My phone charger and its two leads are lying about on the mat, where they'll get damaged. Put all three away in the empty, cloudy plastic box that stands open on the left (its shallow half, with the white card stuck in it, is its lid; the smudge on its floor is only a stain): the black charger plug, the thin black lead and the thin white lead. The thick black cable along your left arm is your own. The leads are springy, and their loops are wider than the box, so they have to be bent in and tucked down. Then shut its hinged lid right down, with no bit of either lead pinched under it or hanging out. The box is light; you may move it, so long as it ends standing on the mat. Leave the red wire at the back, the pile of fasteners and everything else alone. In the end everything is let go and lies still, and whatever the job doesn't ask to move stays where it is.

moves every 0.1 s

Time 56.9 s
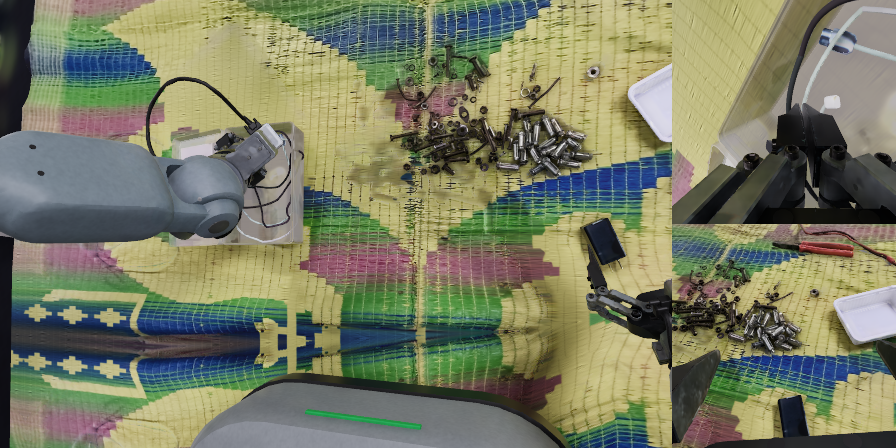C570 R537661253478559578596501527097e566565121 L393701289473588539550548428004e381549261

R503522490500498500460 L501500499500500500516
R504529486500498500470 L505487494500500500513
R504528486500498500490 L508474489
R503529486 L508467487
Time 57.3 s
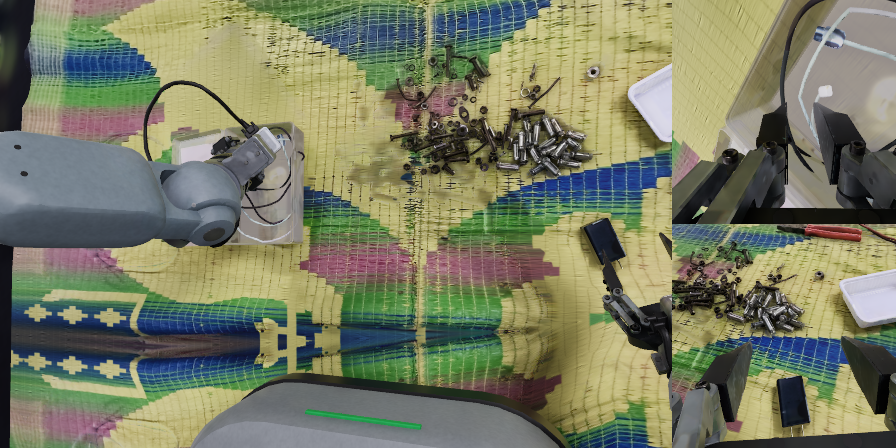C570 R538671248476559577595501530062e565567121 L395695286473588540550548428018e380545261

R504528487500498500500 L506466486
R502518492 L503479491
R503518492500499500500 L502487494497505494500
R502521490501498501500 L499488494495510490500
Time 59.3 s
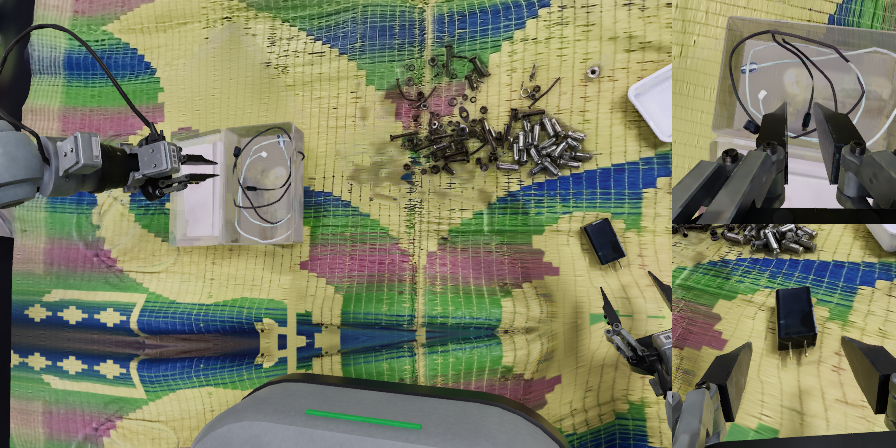C570 R541698235469557576593501537062e560580127 L392671275539591509517503402018e352516247

L495496501500502497500
L495499502
L498500501
hold
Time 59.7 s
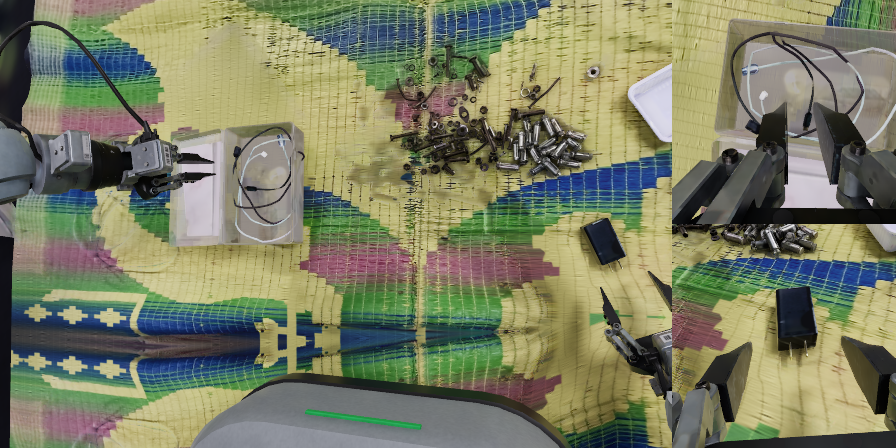C570 R541698235469557576593501537062e560581127 L392671275541591509516503401018e351516246

hold
R497509507500498500500
R494518513
R497513511
R497511509
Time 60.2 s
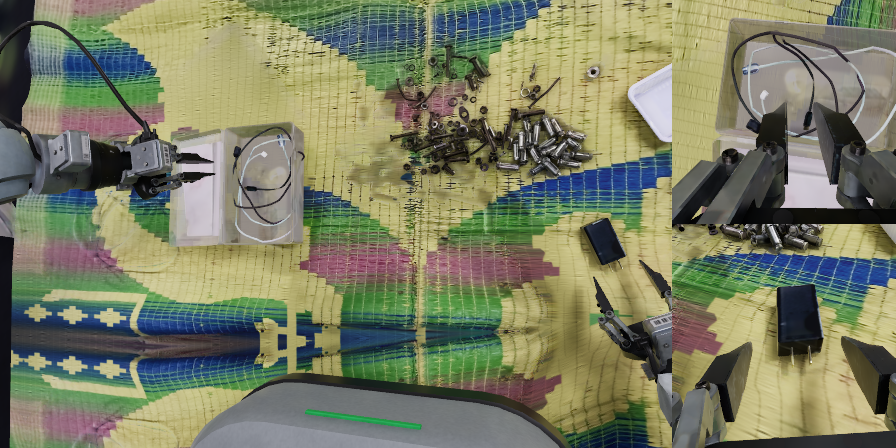C570 R539703239468557576592501539062e558585131 L391671275541591509516503401018e351516246

R497511510500499500500
R496510511
R499507507
R498506505
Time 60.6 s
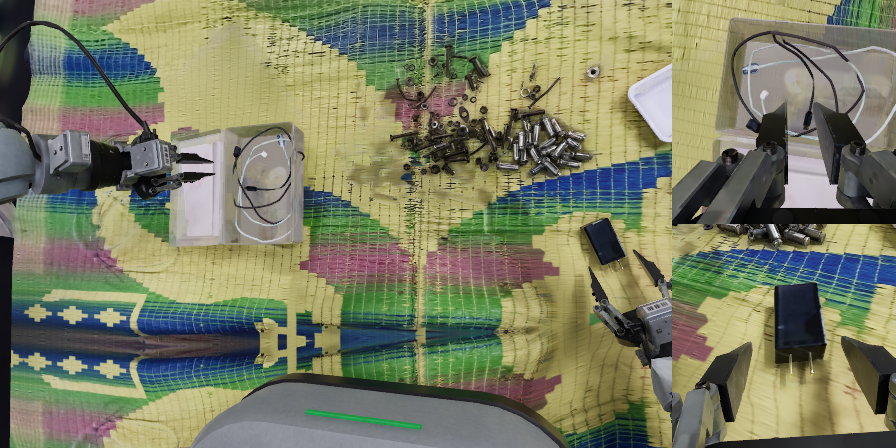C570 R538706242467557575592501540062e557589134 L391671275541591509516503401018e351516246

R497505506
R497504506
R498504505
R499505504
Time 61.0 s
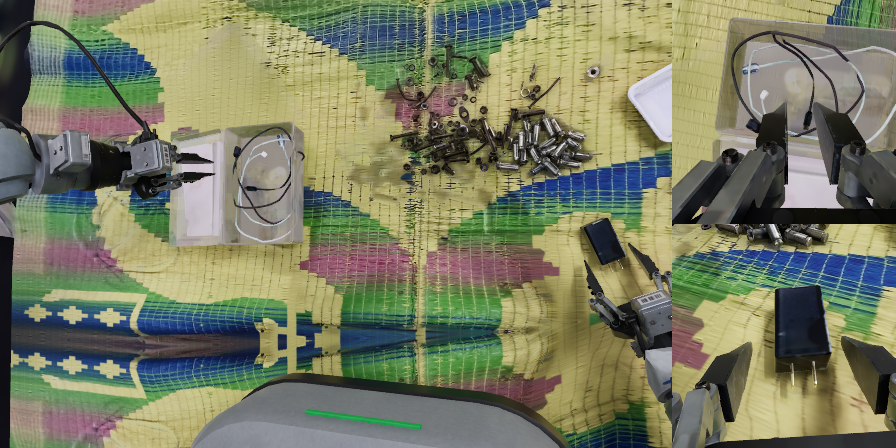C570 R537708245467557576592501540062e556591135 L391671275541591509516503401018e351516246

R499505505
R499504504
R499503502
hold
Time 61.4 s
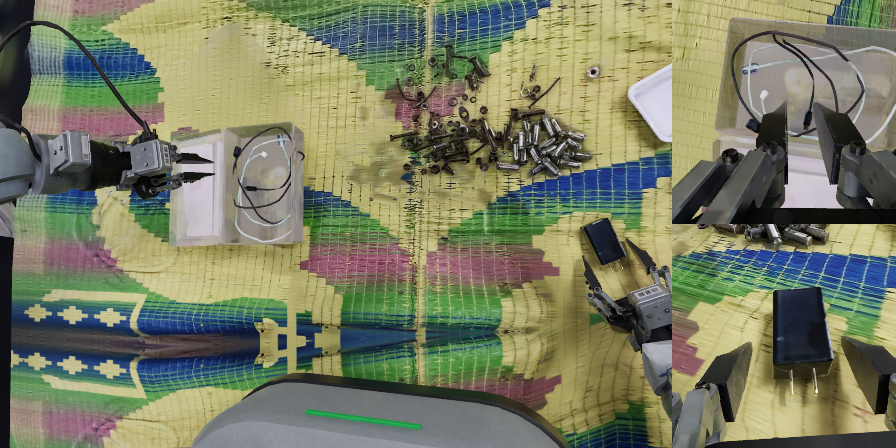C570 R536709246467557576592501540062e556592137 L391671275541591509516503401018e351516246

hold
hold
hold
R500500500499500500460
R500500500499500500460
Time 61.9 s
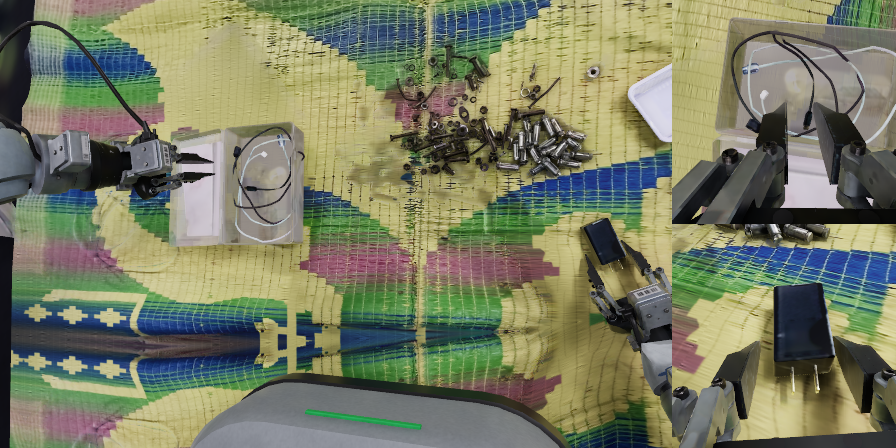C570 R536709246467557575592501539044e556592137 L391671275541591509516503401018e351516246

R500499500500500500460
R501500500500500500464
R501500500500500500464
R501500500500500500464
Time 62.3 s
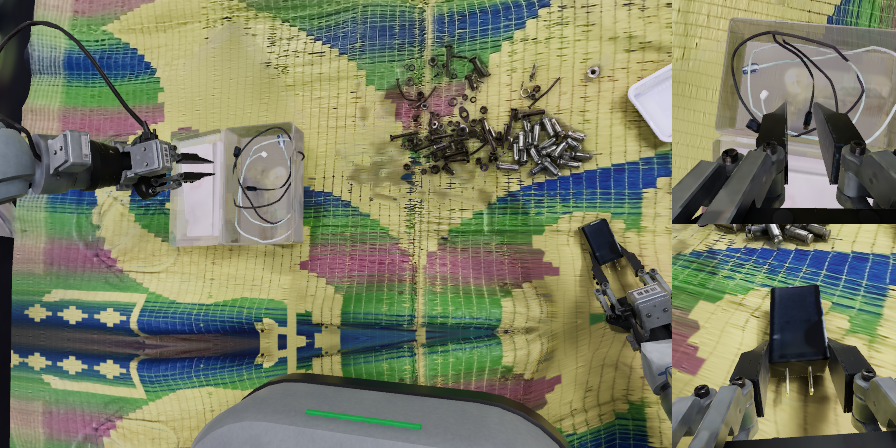C570 R536709246467557575592501540037e556592137 L391671275541591509516503401018e351516246

hold
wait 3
R500485500500495500490 L509501498499501501540
R499470499500489500490 L518501495499503502540
R501471501501491500490 L520500495500503501531
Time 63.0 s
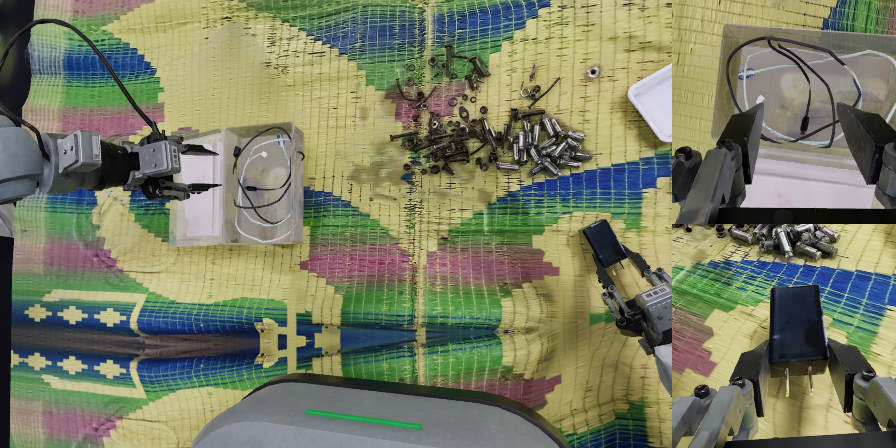C570 R536702246461557572588501547037e561587137 L395671274539592508514502401052e353515248

R496471501501490500490 L520500494500502501512
R491468499500487500490 L522501494500502503500
R497476503500491499490 L520500495
R486481504500491500490 L521499494499503501500
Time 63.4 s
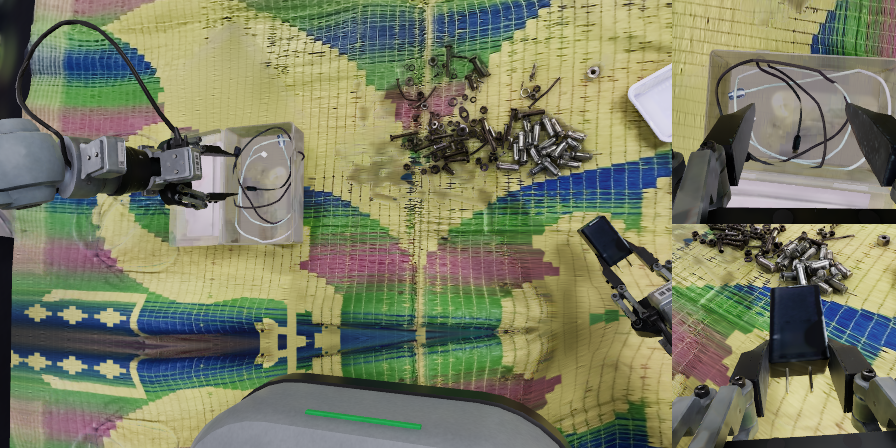C570 R534692246451557565580501560037e569580138 L401671272537593507511503401059e357515250

R473482501500488501490 L522501494499503502500
R467485505501487500490 L527500494500503501500e509502506
R463492507500488500490 L523501493500503501500e506503504
R465495507500490501490 L520500494
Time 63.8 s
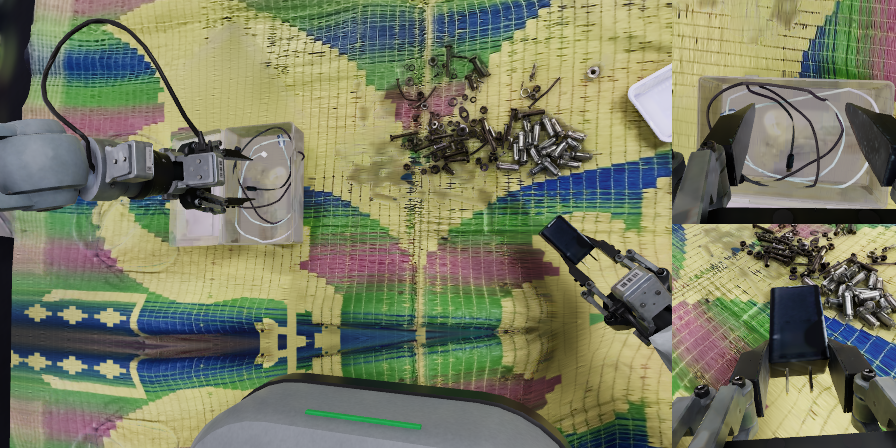C570 R521688248440557556569501572037e572580142 L410672270535594505507503400059e361515252

R466495508501491500490 L519500494499502501500
R464497507500490500490 L519501494499502502500
R462496507500490501490 L520501495500503502500
R463496508501490501490 L520500494
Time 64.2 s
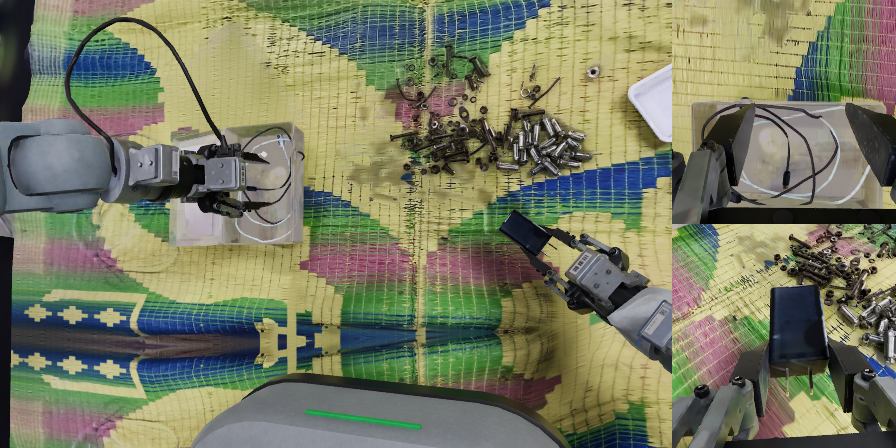C570 R508687250433558547558501581037e571584148 L416672268533594504504503400059e366515255

R461497507501490501490 L520500493499502501500
R463497508501490500490 L519501493499502502500
R463496508500490500490 L519501494500503502500
R462496508500490501490 L520500494500503501500
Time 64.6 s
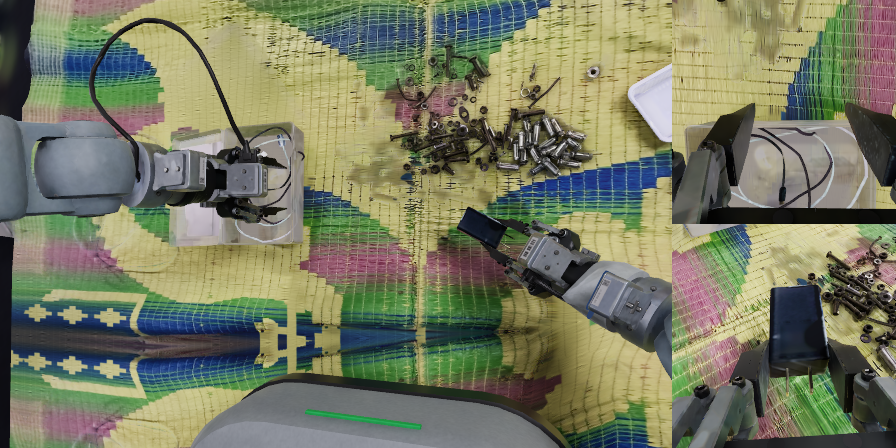C570 R493687252427558536545501589037e569590154 L423672266530595503501502400059e371516257

R462496508501491501490 L519500494499502501500e507504504
R463497508501491500490 L519501494499502501500e507505504
R462497507500490500490 L520501493500502501500
R463496508500490501490 L520500493500502502500
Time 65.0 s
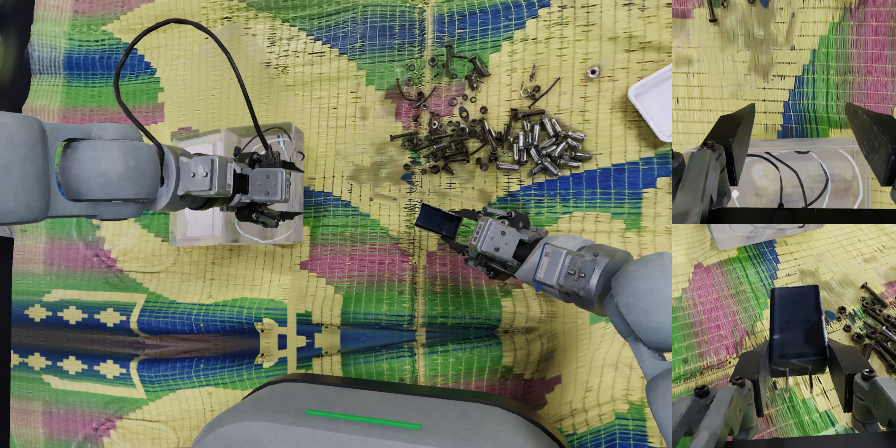C570 R479686254422557526532501595037e565596162 L430673264528596502498502400059e374517259

R464497508501490501490 L520500493499503502500
R464498508501490500490 L520500494500503501500
R466498507500491500490 L517501495e502508502
R478497506500495500490 L511501496499501501500e496508500
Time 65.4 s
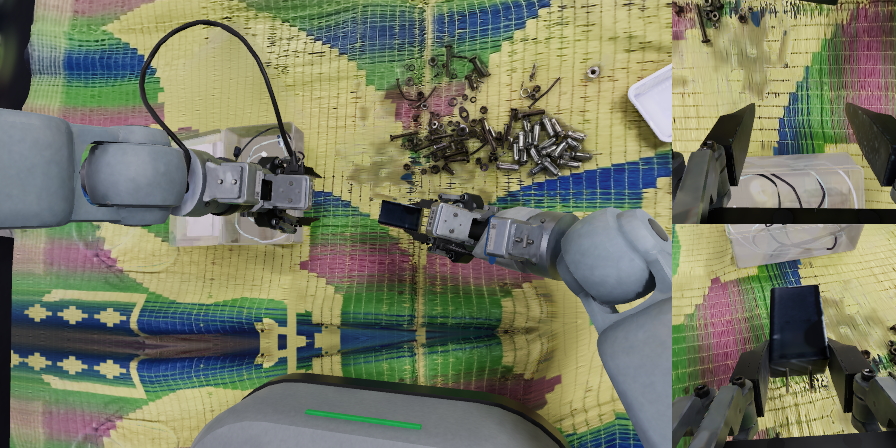C570 R466685257419557516520501598037e560602171 L436673262526597500495502400059e378519261

R483498505500496500490 L511500496
R483500503500495500490 L511499499500501500500
R481498504501496501490 L510500498
R486499503500497500490 L507500498500501501500
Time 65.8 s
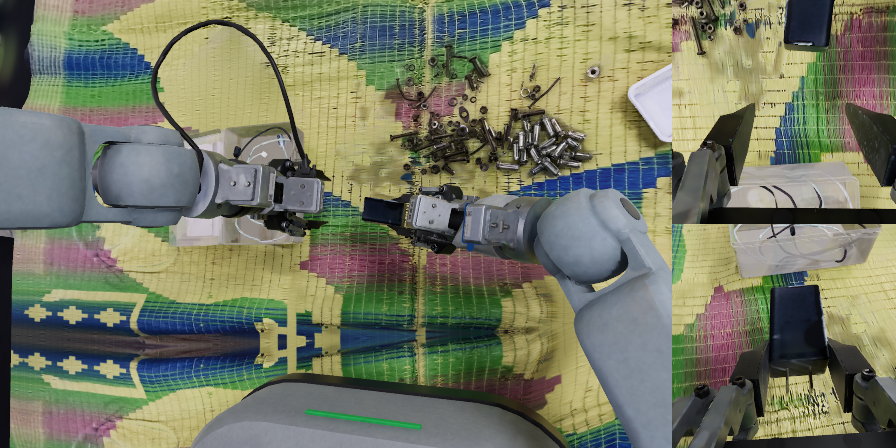C570 R460685258419557511514501599037e557604176 L440673261525597499494501400059e378520261

R488499502500497500490 L506500498e496507499
R490499503500497500490 L506500499e492508498
R491499502 L506500498
R492499502500498500490 L505500499
